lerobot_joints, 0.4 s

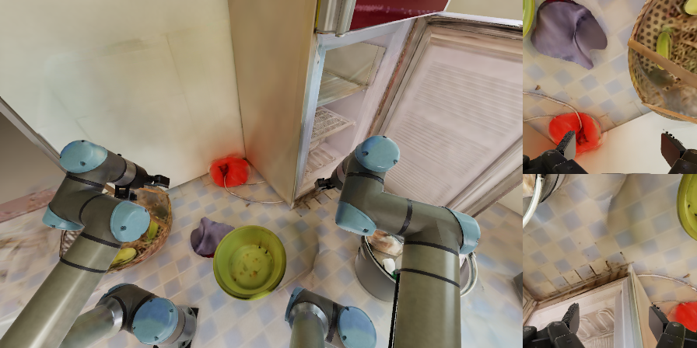R joints 70 -127 109 -99 -81 -25, 368 -260 435, 46 0 -89, -12 99 -6, 74. L joints 73 -126 112 -103 -81 -16, 375 380 421, 48 3 -88, -4 100 1, 88. Camera -86 -47 967, 69 5 -72, 4 -100 -2
{"right_j1.pos": 69.6, "right_j2.pos": -126.7, "right_j3.pos": 108.8, "right_j4.pos": -98.9, "right_j5.pos": -81.1, "right_j6.pos": -25.4, "right_grip.pos": 84, "left_j1.pos": 73.4, "left_j2.pos": -126.3, "left_j3.pos": 111.5, "left_j4.pos": -103.2, "left_j5.pos": -81.3, "left_j6.pos": -15.6, "left_grip.pos": 100}

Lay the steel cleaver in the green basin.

{"right_j1.pos": 50.3, "right_j2.pos": -119.5, "right_j3.pos": 98.9, "right_j4.pos": -80.6, "right_j5.pos": -81.5, "right_j6.pos": -70.0, "right_grip.pos": 59, "left_j1.pos": 73.4, "left_j2.pos": -126.3, "left_j3.pos": 111.5, "left_j4.pos": -103.2, "left_j5.pos": -81.3, "left_j6.pos": -15.6, "left_grip.pos": 100}
